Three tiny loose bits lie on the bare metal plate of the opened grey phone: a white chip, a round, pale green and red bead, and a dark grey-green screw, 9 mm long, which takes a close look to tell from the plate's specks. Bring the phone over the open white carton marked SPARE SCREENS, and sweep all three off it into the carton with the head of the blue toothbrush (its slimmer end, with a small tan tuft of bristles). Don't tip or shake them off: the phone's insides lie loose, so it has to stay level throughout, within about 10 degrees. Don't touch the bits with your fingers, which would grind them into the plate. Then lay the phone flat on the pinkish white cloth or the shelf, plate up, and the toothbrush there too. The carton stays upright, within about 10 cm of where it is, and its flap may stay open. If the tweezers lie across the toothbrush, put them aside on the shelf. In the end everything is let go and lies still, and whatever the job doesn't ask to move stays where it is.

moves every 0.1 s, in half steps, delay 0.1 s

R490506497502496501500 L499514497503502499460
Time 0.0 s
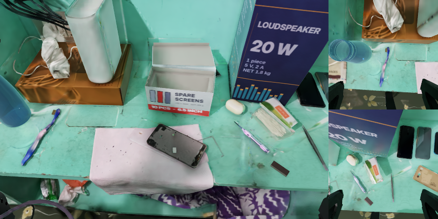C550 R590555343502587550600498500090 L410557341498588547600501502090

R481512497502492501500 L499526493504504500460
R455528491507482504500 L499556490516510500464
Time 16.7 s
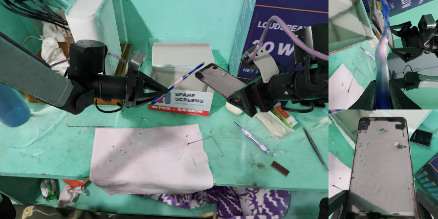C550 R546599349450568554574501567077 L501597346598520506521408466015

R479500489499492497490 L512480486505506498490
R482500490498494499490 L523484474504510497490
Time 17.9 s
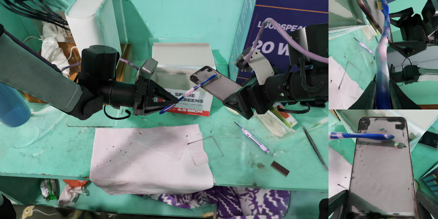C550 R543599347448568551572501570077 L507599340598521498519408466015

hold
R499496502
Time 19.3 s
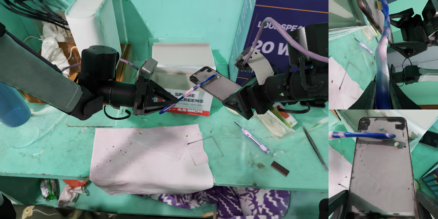C550 R543599347448569551571501570077 L506599341598521499519408466015

R503498504 L475500530497490501490
R503498504 L476500528497490501490
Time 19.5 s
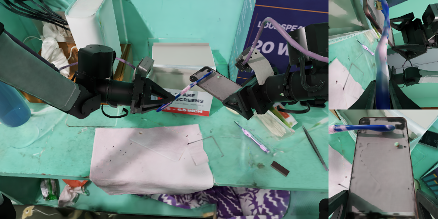C550 R543599347449569551572501570077 L504600343598521502520408467015

R503498504 L476500528497490501490
R503498504 L478498524499492502490
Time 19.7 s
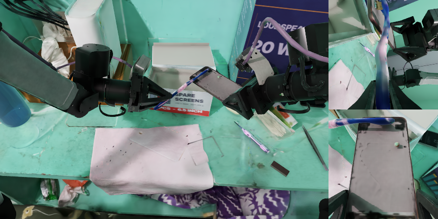C550 R543599347449569551572501570077 L502600345598521504521408467015

L481496522499492502490
L488486514500494500490
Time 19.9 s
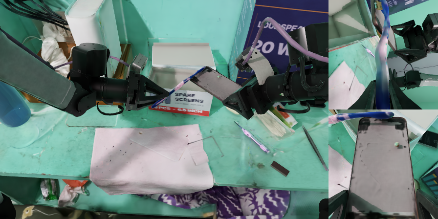C550 R543599347449569552572501570077 L501600346598521505521408467015

L492476511504496497490
L493468510506496497490
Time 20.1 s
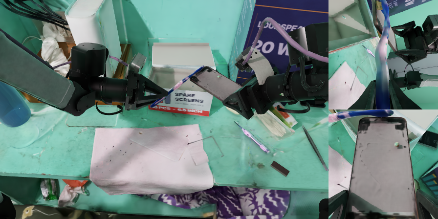C550 R543599347449569552572501570077 L501600346598521505521408467015

L493460510509496496490
R498500499 L493458508509496496490
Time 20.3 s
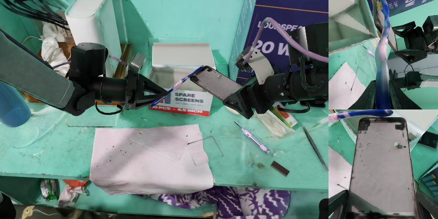C550 R543599348449568553572500570077 L500599347598521506522408467015

R497504494 L494458506509498496490
R488506489497496501490 L500466500505500498490
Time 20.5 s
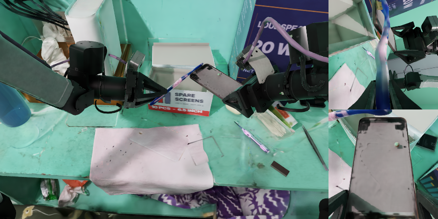C550 R543598348449567553572500570077 L500598347598520507521408466015

R482506483496494500490 L502474496
R480506482496492500490 L514476483502506501490
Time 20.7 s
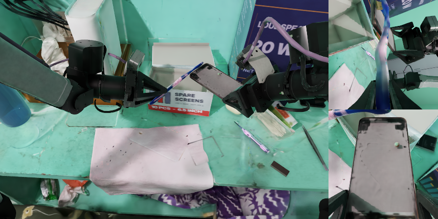C550 R543598348448567553571499570077 L500598347598521507522408467015

R476508480496492500490 L524476472501510503490
R482508483496494500490 L535472460501514503490
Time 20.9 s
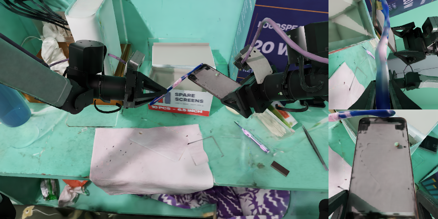C550 R541598348447567552570499571077 L501598345597522505522408468015

R485506485496494500490 L543472455501516503490
R491506488 L539472462501514503490
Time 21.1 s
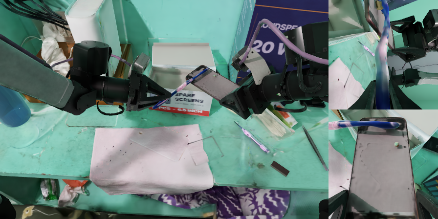C550 R541598347447567551569499572077 L504598341597523500522408468015

R492506489 L534474471502512501490
R491504491 L522480485502508501490
